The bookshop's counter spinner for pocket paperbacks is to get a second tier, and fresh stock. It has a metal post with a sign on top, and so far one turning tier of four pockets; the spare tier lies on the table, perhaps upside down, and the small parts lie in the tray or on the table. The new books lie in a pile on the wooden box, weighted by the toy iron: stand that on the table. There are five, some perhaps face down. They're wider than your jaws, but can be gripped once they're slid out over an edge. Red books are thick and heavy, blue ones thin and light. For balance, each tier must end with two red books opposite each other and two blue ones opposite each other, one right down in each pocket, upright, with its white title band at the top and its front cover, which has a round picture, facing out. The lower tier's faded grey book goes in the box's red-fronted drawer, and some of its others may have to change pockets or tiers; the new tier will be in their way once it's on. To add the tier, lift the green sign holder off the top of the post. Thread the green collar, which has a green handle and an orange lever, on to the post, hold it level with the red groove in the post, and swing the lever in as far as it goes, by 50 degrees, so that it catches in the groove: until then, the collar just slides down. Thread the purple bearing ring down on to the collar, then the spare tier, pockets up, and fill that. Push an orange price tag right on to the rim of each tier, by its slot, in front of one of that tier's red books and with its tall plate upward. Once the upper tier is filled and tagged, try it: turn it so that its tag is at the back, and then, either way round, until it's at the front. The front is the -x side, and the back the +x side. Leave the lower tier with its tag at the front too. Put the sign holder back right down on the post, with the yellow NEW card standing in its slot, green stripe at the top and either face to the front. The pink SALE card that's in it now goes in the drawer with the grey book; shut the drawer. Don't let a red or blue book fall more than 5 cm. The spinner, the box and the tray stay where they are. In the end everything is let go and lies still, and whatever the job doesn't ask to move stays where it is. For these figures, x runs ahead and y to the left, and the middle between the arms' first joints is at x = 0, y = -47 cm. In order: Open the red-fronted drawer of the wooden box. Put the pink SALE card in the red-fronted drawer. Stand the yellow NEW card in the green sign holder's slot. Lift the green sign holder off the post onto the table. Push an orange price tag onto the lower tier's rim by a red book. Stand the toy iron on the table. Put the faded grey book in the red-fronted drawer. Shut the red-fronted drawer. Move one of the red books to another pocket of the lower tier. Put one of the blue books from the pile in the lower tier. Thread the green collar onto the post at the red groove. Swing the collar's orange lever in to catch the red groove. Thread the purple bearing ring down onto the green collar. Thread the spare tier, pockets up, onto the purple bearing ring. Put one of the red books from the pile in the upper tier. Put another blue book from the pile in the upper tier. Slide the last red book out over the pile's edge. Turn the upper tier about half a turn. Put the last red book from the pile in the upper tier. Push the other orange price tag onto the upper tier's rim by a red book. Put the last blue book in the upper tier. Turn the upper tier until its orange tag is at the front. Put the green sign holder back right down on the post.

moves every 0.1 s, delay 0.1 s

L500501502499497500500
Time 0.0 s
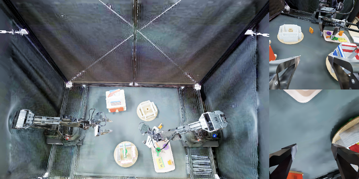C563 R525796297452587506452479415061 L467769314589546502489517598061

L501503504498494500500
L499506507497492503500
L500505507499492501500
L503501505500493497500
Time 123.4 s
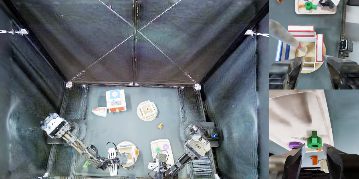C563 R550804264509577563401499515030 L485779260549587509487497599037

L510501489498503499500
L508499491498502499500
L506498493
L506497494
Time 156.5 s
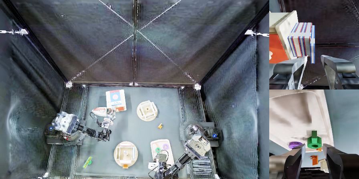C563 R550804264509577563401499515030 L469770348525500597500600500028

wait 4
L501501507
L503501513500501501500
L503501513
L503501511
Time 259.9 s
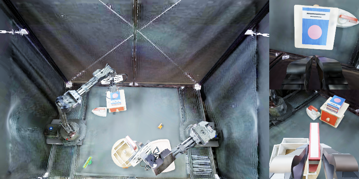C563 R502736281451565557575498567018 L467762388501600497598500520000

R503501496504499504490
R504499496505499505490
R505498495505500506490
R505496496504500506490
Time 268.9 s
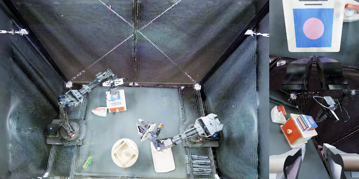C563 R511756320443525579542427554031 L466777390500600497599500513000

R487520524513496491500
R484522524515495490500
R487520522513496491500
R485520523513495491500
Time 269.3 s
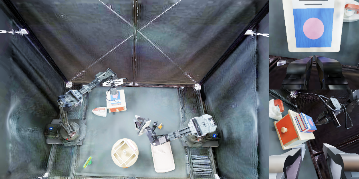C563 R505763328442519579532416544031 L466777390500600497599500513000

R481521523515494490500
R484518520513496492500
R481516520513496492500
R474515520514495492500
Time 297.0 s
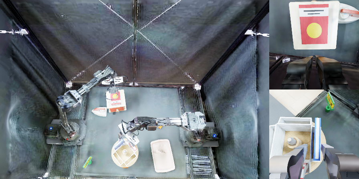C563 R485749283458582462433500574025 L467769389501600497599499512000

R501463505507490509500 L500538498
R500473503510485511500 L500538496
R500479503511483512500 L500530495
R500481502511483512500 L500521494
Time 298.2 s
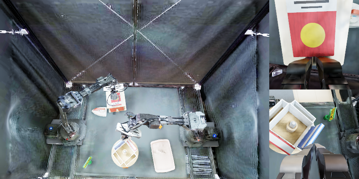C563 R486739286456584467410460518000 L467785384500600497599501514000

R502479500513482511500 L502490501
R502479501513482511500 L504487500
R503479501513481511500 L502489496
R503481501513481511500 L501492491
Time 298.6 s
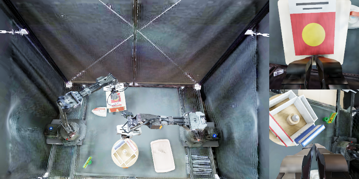C563 R487736287455584470413451491000 L467784384500600496599501514000

R504481502513482511500 L502493486
R504482502513482511500 L502496482
R505482502513482510500 L503498479
R505484503513481509500 L504499478
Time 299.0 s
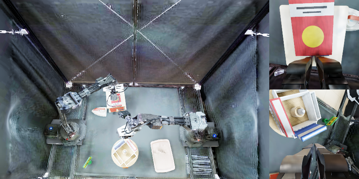C563 R488735288455585473423447465000 L467782381500600497599500515000

R505486503513481508500 L504498480
R505486503513481508500 L503499481
R505488503513481508500 L502497487
R504488503512481508500 L502496492
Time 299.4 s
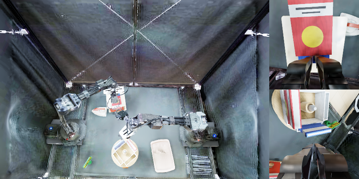C563 R489736289457587476437451440000 L468782377500600497599500514000

R504490502512481507500 L500490503
R504492501512481507500 L499483511
R504492500511482506500 L499473517
R503492500510485505500 L497470519
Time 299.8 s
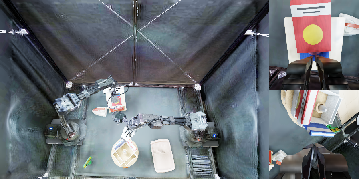C563 R490736290458588478456459420000 L468778378500600497599500514000

R503493500508488504500 L497472517
R502492499505491504500 L498480511
R501493499507488505500 L500490505
R501495500510484505500 L501497501
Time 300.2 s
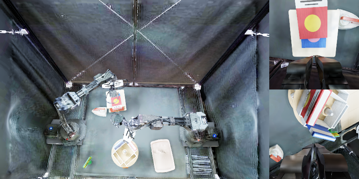C563 R491737291459589480469466411000 L467770383500600497599500514000

R502496500511481505500
R502498499511480504500
R501499500511480503500
R501501499511480503500
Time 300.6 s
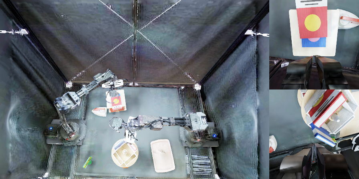C563 R492738291460590483491478403000 L467769383501600497599500514000

R500501499511480503500
R499500499511480503500
R499501499511480503500
R498500499510480503500
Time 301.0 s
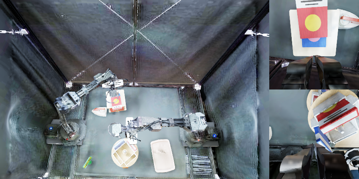C563 R492740292463592485513490401000 L468769383501600497599500514000

R498499499510479503500
R499499498510479503500
R498500498510480503500
R498500498510480502500
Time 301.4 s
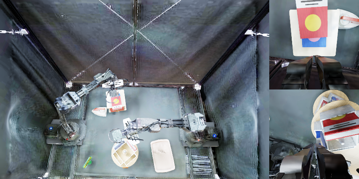C563 R493742292466593489541504409000 L468769383501600497599500514000

R498500498509479502500
R498499498509479502500
R498497498506487502500
R498495497502494502500
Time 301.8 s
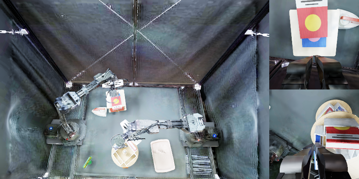C563 R493744292469595492562513423000 L468769383501600497599500514000

R497494498
R497493497
R498494498
R498493498
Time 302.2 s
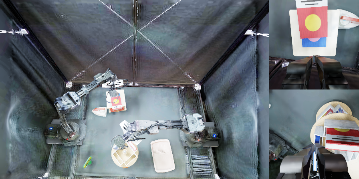C563 R493745292469595492564514425000 L468769383501600497599500514000

R498494498
R498495499
R500498499
hold
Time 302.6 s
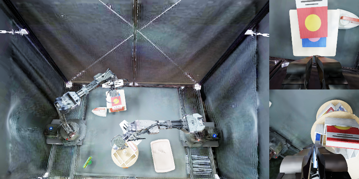C563 R492743292468594491565515425000 L468769383501600497599500514000

hold
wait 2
R499507498500502500500
R498513494499503499500
R497516495
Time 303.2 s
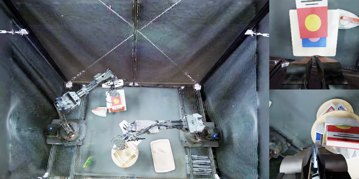C563 R492744291467594491564515425000 L468769383501600497599500514000

R497518497
R499518498500502499500
R500517498499504499500
R506512497498508498500
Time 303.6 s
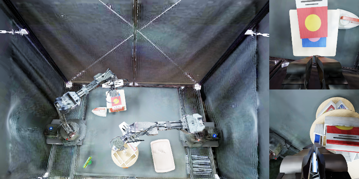C563 R491748290467594491563515424000 L468769383501600497599500514000

R511506497496512498500
R514500496495517498500
R515499496494519498500
R516499494493520498500
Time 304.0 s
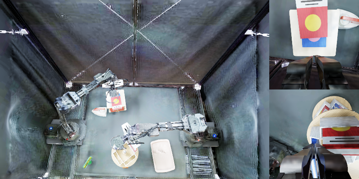C563 R494751289468594491549509413000 L468769383501600497599500514000

R517499494493521498500
R516499493493521498500
R516499491494521498500
R516500490494520498500
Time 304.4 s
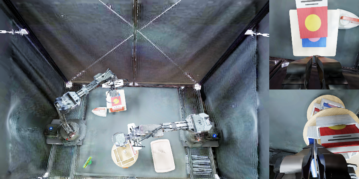C563 R499751287468594491524499403000 L468769383501600497599500514000

R515499490493520498500
R513500489493520498500
R512500489494521498500
R511500488494521498500
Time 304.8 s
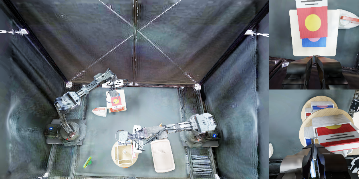C563 R503751283468594491497489401000 L468769383501600497599500514000

R510501487494520498500
R509501487493520498500
R508501487494521498500
R506500486494520498500
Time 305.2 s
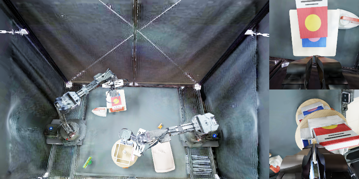C563 R506751278468594490470480407000 L468769383501600497599500514000

R504499485494520499500
R503499486494520499500
R502499486494520499500
R501500487494520498500
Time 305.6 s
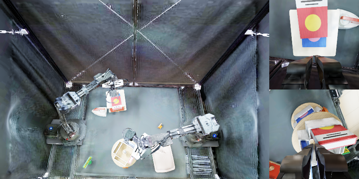C563 R507750272467594490446473420000 L468769383501600497599500514000

R500500486494520498500
R498500485494521498500
R496502485494521498500
R494503486494520498500
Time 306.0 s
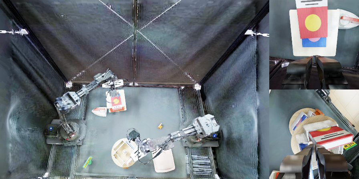C563 R508750267467594490426467441000 L468769383501600497599500514000

R493503488494520498500
R492503488494520498500
R492503488494520497500
R491502489495521497500
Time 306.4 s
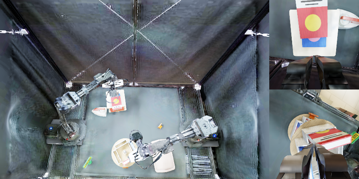C563 R506750262467594489413465466000 L468769383501600497599500514000

R490503489495521498500
R489503489495520498500
R488503490495520498500
R487503491494520498500
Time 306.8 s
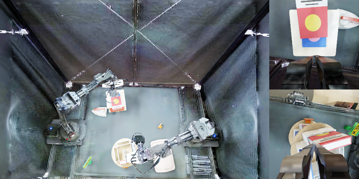C563 R503750257466594490406466495000 L468769383501600497599500514000

R487502492494521498500
R486502493494521497500
R486503494495519497500
R489503497498513498500
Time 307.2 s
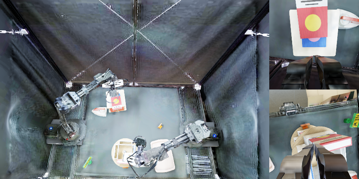C563 R499750254466594489408469523000 L468769383501600497599500514000

R491503500498510499500
R492503500498511499500
R492502501498510499500
R492503502499509499500
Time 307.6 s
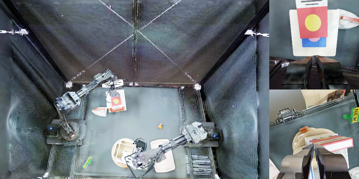C563 R496750253466594489411472537000 L468769383501600497599500514000

R492504502499509498500
R492503501499509498500
R493504501499509498500
R495504502500506499500
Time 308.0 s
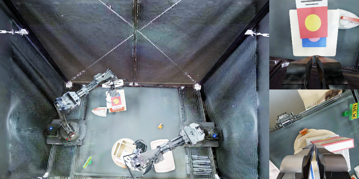C563 R494750252467594490416475547000 L468769383501600497599500514000

R497504503
R498503504
R498503504
R498503504
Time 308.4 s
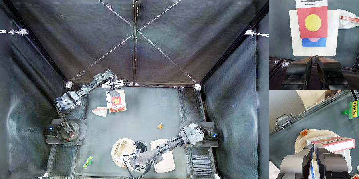C563 R494750252467594490417476550000 L468769383501600497599500514000

R498503504
R498502503
R499501502
hold
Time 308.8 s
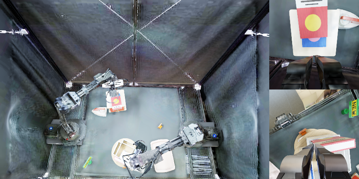C563 R493750252467594491417475551000 L468769383501600497599500514000

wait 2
R502498498 L495496487501504499500
R503496497 L489491474501508497500
R503490497 L486488463501511496500
R504485496 L486488458501512495500
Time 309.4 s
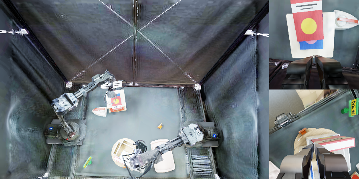C563 R493750253467594492418475551000 L465768379502600498600498509000

R505483496 L486489456501512496500
R504483496499498502500 L485490457501512496500
R504482497498497503500 L485491457501512496500
R504479498496496505500 L484492457501512496500
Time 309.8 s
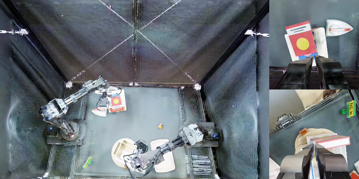C563 R494745252466594491418475551000 L460763366508600499600492494000

R505473505495495508500 L485492458501512496500
R505472512493494511500 L484493458500512497500
R505475519493495512500 L484494458500512497500
R503485531493497513540 L484495458500512497500
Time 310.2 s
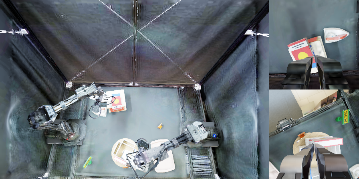C563 R495738253459589484417470547000 L455758352514599500597486480000

R503495538493499513540 L484496458500512497500
R502502543493500513533 L484496458500511497500
R502503530496500509513 L489500472499507499500
R501508528497501509500 L490500472499508500500
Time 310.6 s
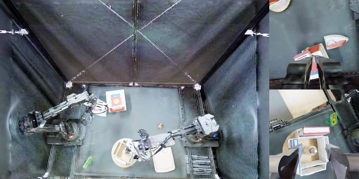C563 R496736265446581476421461548041 L450754339520598500592481467000

R501513529497502510500 L487500469500509500500
R500515537497503512500 L485497462500511498500
R500511530498503509500 L489500472500508499500
R500513529499504509500 L489501472499508500500
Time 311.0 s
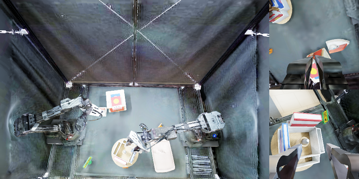C563 R495739275436573475428453550043 L446751329524597499587478456000

R500517530500505511500 L487500468500509500500
R499519536500506513500 L485498461500511499500
R498521539501507513500 L485498460500511499500
R498521538502508512500 L485498461500511499500
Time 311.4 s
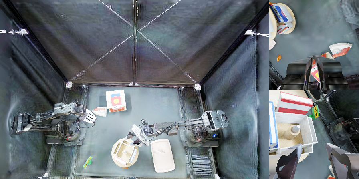C563 R495744284427564478436445553043 L442748320528596498582475448000

R498523537503509512500 L485498461501512499500
R500516525502506508500 L490502475501508501500
R500516525504507507500 L495506488501504502500
R499519530506509508500 L499508499500500503500
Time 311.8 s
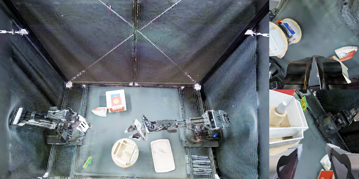C563 R494751296416553488450435557043 L437745307532594495572472437000

R498522532507509509500 L500508499500499503500
R497525535509510508500 L501508499500499504500
R497529537510511507500 L500509499500500504500
R498526532509510505500 L501508499500500503500
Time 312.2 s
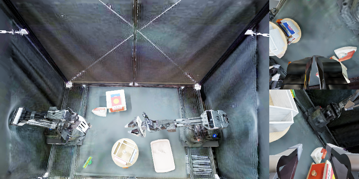C563 R492756306410543500464424554043 L436745307532595495573472438000

R498527534509513504500 L501504499
R497530536511513505500 L501502499
R499525530509511503500 L500502499
R499525530512511503500
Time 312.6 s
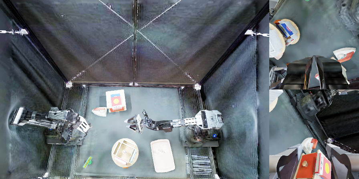C563 R490762317408535517477416549043 L436747307530595495574474438000

R498528534515512502500
R500523525511509501500
R499523526512510501500
R497526530515512501500
